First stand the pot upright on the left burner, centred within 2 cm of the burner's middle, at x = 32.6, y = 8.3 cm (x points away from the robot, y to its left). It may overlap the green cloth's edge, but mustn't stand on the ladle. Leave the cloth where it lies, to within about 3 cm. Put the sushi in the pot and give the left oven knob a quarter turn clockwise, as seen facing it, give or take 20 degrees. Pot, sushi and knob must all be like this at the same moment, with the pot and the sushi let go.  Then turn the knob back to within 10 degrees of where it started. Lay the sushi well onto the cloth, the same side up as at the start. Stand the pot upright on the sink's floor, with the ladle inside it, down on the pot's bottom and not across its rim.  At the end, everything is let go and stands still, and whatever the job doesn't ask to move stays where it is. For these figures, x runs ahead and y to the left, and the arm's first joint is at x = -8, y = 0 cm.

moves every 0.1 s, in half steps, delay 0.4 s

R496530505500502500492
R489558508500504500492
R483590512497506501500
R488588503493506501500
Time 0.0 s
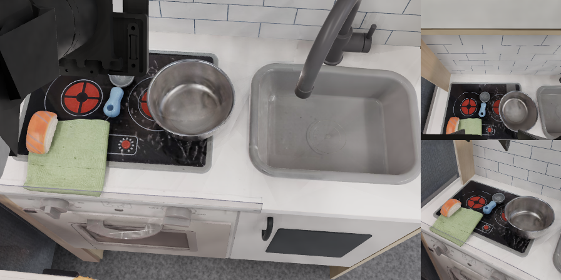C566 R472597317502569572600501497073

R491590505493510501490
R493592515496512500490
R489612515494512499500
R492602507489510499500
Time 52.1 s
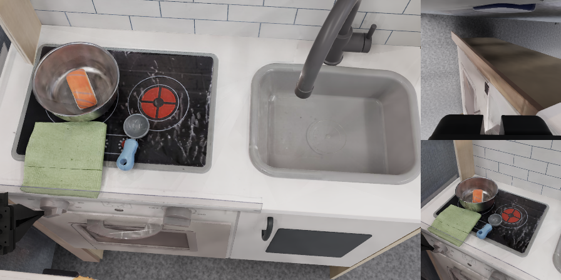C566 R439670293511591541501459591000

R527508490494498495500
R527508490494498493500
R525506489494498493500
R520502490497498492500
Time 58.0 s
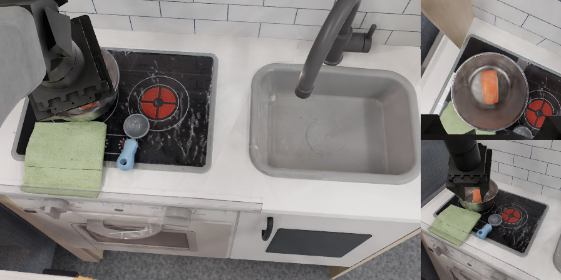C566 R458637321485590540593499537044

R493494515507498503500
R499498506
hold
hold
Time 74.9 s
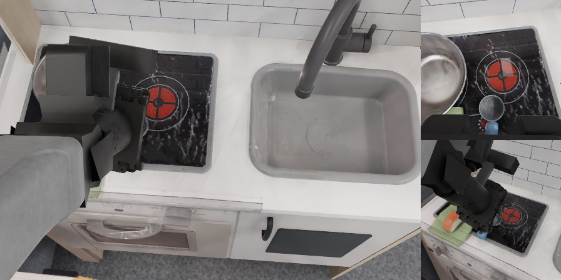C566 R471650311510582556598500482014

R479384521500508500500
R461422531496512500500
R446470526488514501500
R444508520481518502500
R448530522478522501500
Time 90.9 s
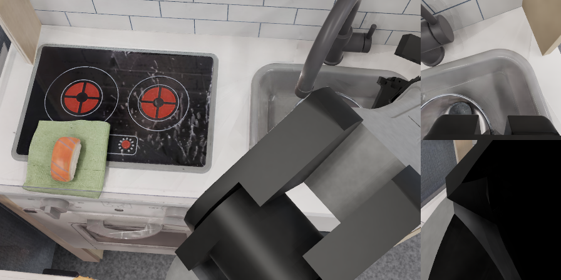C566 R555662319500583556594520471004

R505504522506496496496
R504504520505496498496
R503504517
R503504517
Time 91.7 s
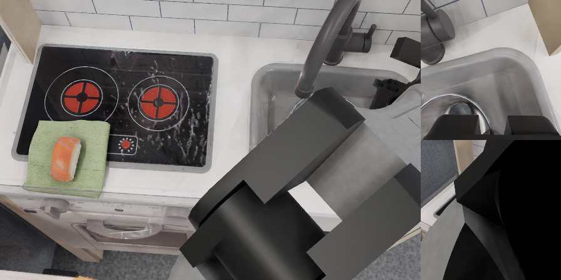C566 R555663320499582557594520474004

R499504502
R499504497
R499504497
R499504497
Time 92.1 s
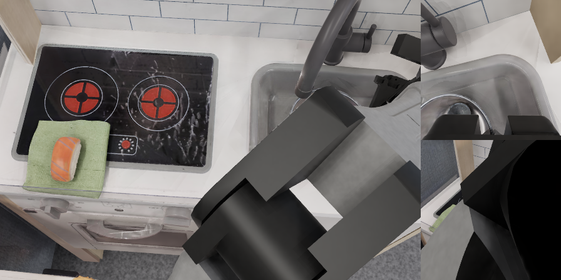C566 R556663323499581559595520475004

R499504497
R499504497
R499504497
R499504497
R498504495
R498504495497502501524
R498504495497502501524
R498502495497502501521
R502492496
R505482498
R504482500
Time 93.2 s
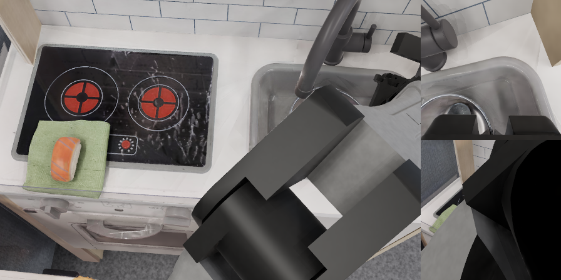C566 R555664323498581558595520475028

R504482500
R505456494
R509432486
R511404476
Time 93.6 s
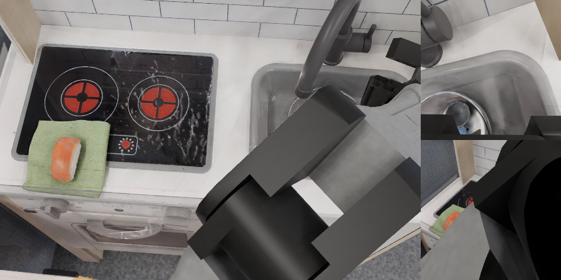C566 R555666322498582557595520475029

R515376472504500495500
R513356453505502494518
R507350437508502493518
R482374430507508494513
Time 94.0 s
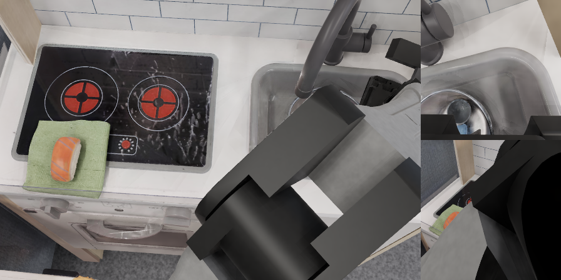C566 R553664321496583556594522474029

R452410427503510499500
R431448430500512504500
R423468447498514504500
R422472459499516497500
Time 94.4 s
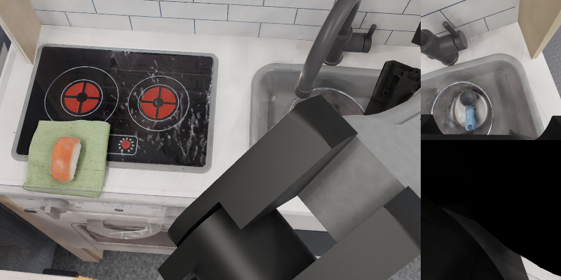C566 R556642312503581558594517471048

R430464474501516489500
R433458497502514481507
R437458512503512479507
R442466515503510479500
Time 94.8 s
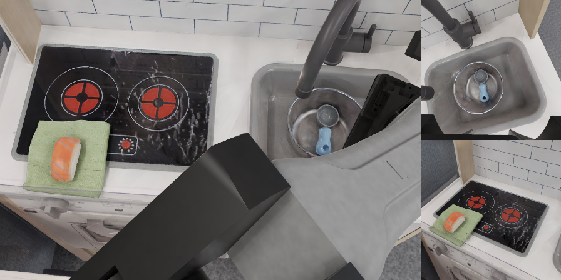C566 R541638301503584555592520465048

R464476512503510484500
R472480507502512486500
R477482507502512486500
R473482505501510487500
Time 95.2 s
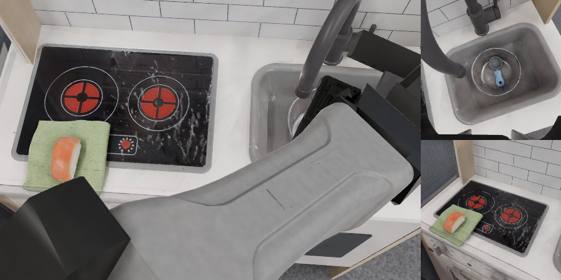C566 R530634301509584553592513464056

R474482508503508488500
R481482507504508491500
R488486503504508491500
R488488503503506493500
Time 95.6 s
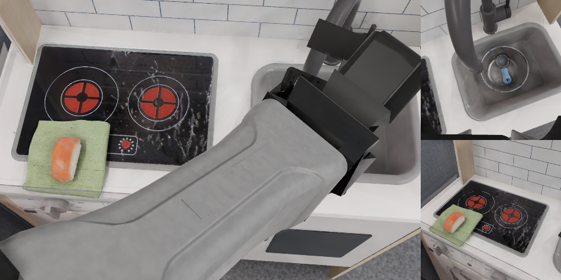C566 R523633302515585551592507462056

R488488503503506493500
R487486505505504494500
R487486505505504494500
R492488503505504494500
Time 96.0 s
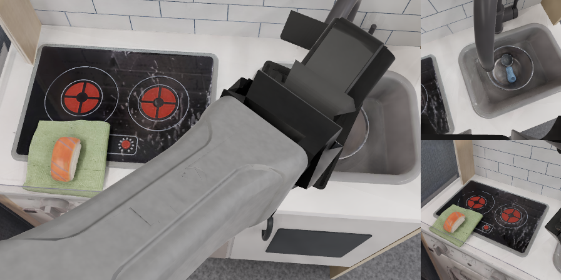C566 R520632302518585550592504461056

R497490505506504496500
R500492504506504496500
R503492504506504496500
R501492503505504498500
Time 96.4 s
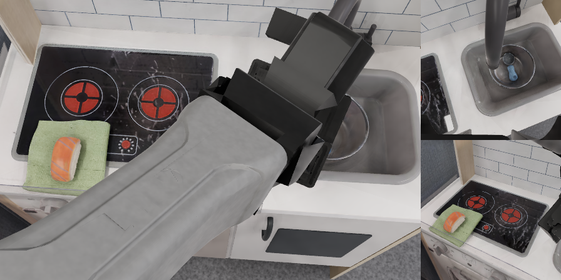C566 R518631303520585549592502460056

R500492504505504498500
R500490504505502498500
R500492504
R501496503
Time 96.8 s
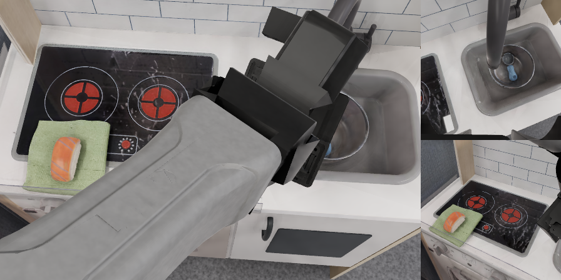C566 R518631302521585549591501459056

hold
hold
hold
hold
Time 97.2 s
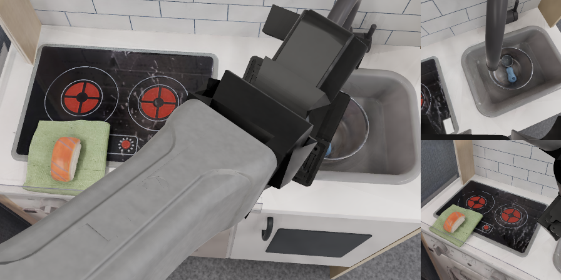C566 R518630303522583551591501458056

hold
hold
hold
hold
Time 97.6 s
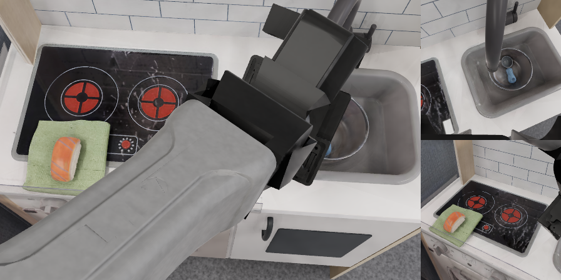C566 R518630303522583551591501458056

hold
hold
hold
hold
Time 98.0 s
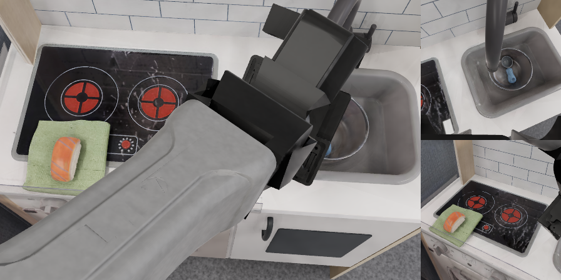C566 R518630303522583551591501458056

hold
hold
hold
hold
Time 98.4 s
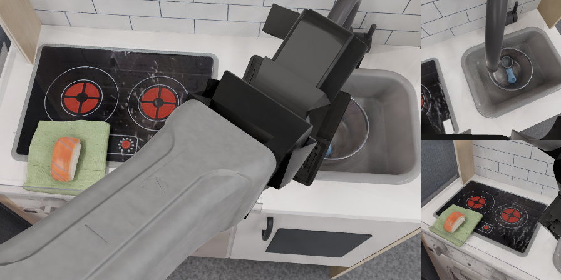C566 R518630303522583551591501458056

done
